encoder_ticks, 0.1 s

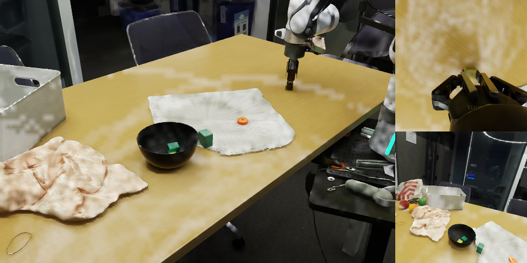R joints -19 0 -8 -153 -1 156 -38, 376 -195 22, 1 0 -100, -19 98 0, 35. Camera 122 1175 606, 37 -78 -51, -90 -43 0
1831,2052,1952,308,2035,3821,1614,35

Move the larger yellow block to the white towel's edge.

1831,2052,1952,308,2035,3821,1614,5
